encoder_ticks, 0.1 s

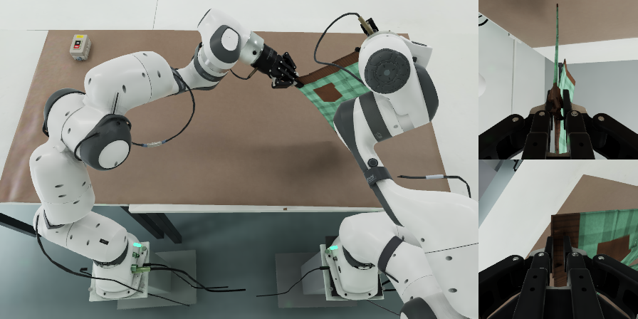R joints 3 -54 11 -138 -26 129 85, 418 -354 483, 75 -30 -58, -64 -57 -53, 14. L joints -25 20 -24 -94 -60 126 -83, 455 -198 267, -24 -83 -50, 96 -28 0, 12. Camera -195 -14 1123, 41 0 -91, 1 -100 0
2087,1432,2177,472,1751,3511,3019,14,1763,2279,1779,977,1369,3487,1103,12

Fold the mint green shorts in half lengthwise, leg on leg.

2088,1433,2178,475,1759,3502,3024,0,1765,2265,1782,965,1376,3482,1092,0
